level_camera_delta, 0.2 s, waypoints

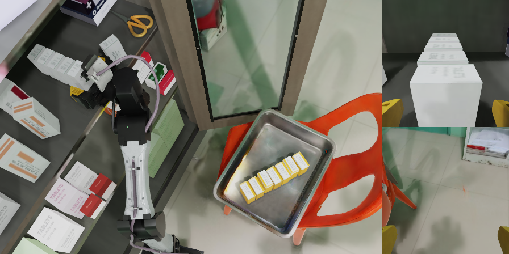R 554 970 155, 18 55 82, 98 -1 -22, 94. L -378 772 481, -87 3 49, 49 1 87, 79. Camera 1289, -11 92 38, 99 12 0

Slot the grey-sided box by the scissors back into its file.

R500500500500500500500 L532486464503500500501
